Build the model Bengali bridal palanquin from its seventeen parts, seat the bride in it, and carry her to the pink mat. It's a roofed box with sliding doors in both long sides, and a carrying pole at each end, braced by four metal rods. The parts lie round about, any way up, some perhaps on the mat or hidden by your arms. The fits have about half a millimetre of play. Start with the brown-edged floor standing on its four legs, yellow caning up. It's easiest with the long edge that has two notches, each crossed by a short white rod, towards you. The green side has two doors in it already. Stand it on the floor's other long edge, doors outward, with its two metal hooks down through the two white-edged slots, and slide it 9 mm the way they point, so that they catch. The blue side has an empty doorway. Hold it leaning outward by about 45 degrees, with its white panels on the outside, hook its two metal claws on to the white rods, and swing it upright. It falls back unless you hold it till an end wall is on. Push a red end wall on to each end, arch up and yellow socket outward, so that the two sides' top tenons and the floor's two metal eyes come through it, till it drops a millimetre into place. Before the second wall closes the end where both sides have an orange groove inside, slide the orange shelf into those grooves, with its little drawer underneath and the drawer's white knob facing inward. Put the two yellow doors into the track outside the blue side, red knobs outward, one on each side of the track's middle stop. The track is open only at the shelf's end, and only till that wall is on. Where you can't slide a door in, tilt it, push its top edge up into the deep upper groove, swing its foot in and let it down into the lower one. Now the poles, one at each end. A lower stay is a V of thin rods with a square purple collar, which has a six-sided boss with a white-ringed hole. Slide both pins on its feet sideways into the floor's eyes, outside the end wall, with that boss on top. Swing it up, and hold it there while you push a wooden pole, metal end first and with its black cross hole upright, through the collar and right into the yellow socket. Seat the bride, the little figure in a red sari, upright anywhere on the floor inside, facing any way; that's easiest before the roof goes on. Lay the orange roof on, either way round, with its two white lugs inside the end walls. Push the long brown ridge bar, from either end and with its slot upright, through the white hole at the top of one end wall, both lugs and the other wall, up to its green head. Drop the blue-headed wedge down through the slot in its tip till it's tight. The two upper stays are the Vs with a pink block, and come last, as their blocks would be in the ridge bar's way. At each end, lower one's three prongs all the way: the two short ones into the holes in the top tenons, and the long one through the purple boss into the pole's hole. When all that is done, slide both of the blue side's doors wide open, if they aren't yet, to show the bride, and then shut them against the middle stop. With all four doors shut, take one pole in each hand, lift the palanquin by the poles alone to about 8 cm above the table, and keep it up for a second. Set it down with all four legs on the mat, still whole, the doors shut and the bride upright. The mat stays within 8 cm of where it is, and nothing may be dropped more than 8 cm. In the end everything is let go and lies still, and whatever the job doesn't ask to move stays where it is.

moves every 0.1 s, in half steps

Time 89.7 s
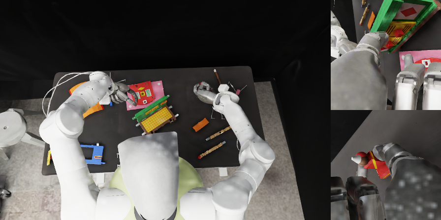C571 R557789390492535593600501509020e597730281 L467774355560555442493576565041e418686300

R480496484502496500490
R480496484500496500490
R480498484500496500490
R479498482500496500490
R479496482500494500490
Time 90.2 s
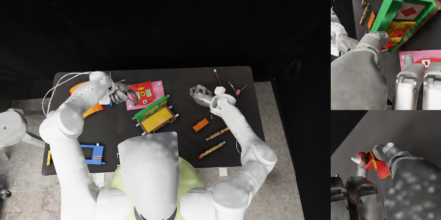C571 R551789386488535593599500513020e599730278 L467774355560555442493576565041e418686300

R480496484
R480498484500496500490
R480498484500494500490
R480498484
R479498482500496500490e502510488
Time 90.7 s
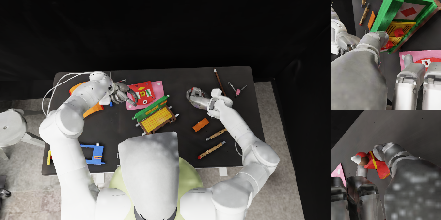C571 R545788381484535592598500518020e600730277 L467774355560555442493576565041e418686300

R479498482500494502490
R479498482
R478496484500496500490
R480496484500496500490
R480496484500494500490
